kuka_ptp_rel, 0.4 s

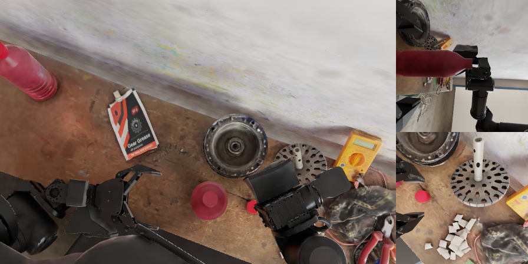R joints 5 -30 40 -117 -109 7 -90, 263 -110 85, 3 2 -100, -59 -81 -4, 51. L joints 45 26 -11 -92 13 -45 -49, 157 92 153, 42 -91 0, -91 -42 0, 105. Camera 166 21 982, 18 10 -98, 48 -88 0

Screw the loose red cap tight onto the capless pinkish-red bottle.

R: PTP_REL {A1 -5.18, A2 -1.03, A3 12.31, A4 0.09, A5 -0.17, A6 -20.43, A7 0.01}
R: GRIP(49.7)
L: PTP_REL {A1 -0.05, A2 0.00, A3 -0.04, A4 0.05, A5 -0.01, A6 -0.06, A7 -0.03}
